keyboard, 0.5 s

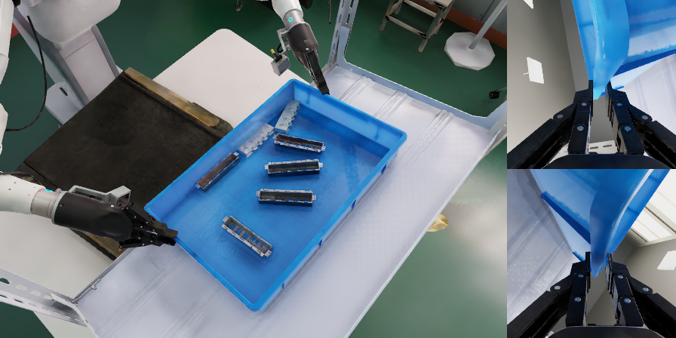R -169 817 260, 96 19 -21, 27 -79 54, 14. L 198 827 665, 23 -5 -97, 29 96 2, 13. Camera 1207, 1 89 46, 100 -1 0

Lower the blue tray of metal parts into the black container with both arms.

R> d1 r21 x14 L> d1 r21 w1 x13
